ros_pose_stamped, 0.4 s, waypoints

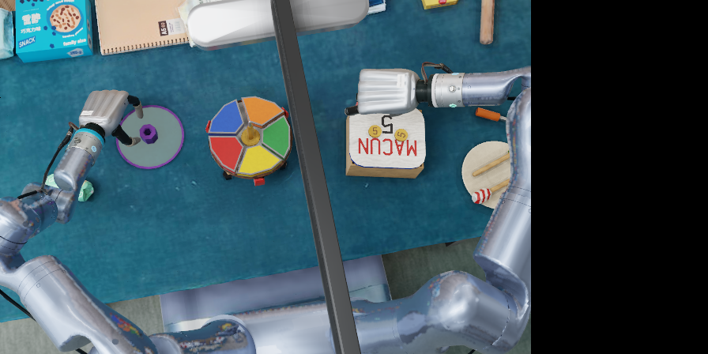R 406 -229 168, -1 0 -100, 15 99 0, 65, tips -12 90 133, -22 141 148, -29 85 92, -45 83 82, -60 78 70. L 489 244 52, -11 -50 -86, 98 -22 0, 46, tips -1 89 122, 15 126 145, 19 66 66, 34 65 59, 50 71 53. Camera -5 43 1221, 28 -4 -96, -15 -99 0
right_pose: {position: {x: 0.4063, y: -0.2294, z: 0.1679}, orientation: {x: -0.077, y: -0.997, z: 0.000, w: 0.004}}
right_gripper: {position: 0.0651}
right_thumb: {thumb_x: -0.0121, thumb_y: 0.0902, thumb_z: 0.1327}
right_index: {index_x: -0.0218, index_y: 0.1414, index_z: 0.1480}
right_middle: {middle_x: -0.0295, middle_y: 0.0848, middle_z: 0.0920}
right_ring: {ring_x: -0.0450, ring_y: 0.0828, ring_z: 0.0820}
right_little: {little_x: -0.0600, little_y: 0.0779, little_z: 0.0703}
left_pose: {position: {x: 0.4891, y: 0.2435, z: 0.0524}, orientation: {x: 0.754, y: 0.603, z: -0.204, w: 0.166}}
left_gripper: {position: 0.0457}
left_thumb: {thumb_x: -0.0014, thumb_y: 0.0890, thumb_z: 0.1218}
left_index: {index_x: 0.0153, index_y: 0.1263, index_z: 0.1455}
left_middle: {middle_x: 0.0187, middle_y: 0.0655, middle_z: 0.0663}
left_ring: {ring_x: 0.0338, ring_y: 0.0655, ring_z: 0.0591}
left_little: {little_x: 0.0499, little_y: 0.0712, little_z: 0.0532}

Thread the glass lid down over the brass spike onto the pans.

right_pose: {position: {x: 0.4063, y: -0.2293, z: 0.1680}, orientation: {x: -0.077, y: -0.997, z: 0.000, w: 0.004}}
right_gripper: {position: 0.0708}
right_thumb: {thumb_x: -0.0121, thumb_y: 0.0903, thumb_z: 0.1326}
right_index: {index_x: -0.0219, index_y: 0.1410, index_z: 0.1480}
left_pose: {position: {x: 0.4848, y: 0.2290, z: 0.0254}, orientation: {x: 0.757, y: 0.600, z: -0.202, w: 0.161}}
left_gripper: {position: 0.0528}
left_thumb: {thumb_x: -0.0015, thumb_y: 0.0894, thumb_z: 0.1214}
left_index: {index_x: 0.0154, index_y: 0.1257, index_z: 0.1453}
